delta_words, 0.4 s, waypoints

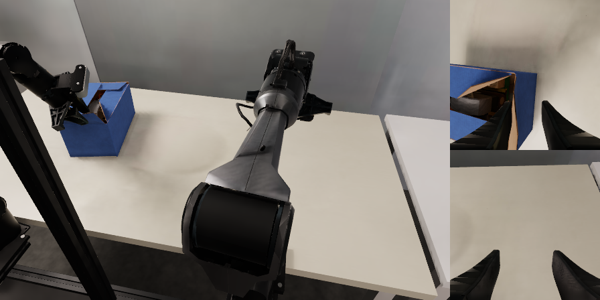R 140 362 566, 21 71 67, 96 -1 -29, 54. L -365 449 674, 29 88 38, 12 36 -93, 31. Camera 630, 1 64 77, 100 -1 0

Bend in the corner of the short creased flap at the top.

R right 0 tipaway 0 close 1 L right 8 away 18 tipaway 1 ccw 2 tipright 2 open 1
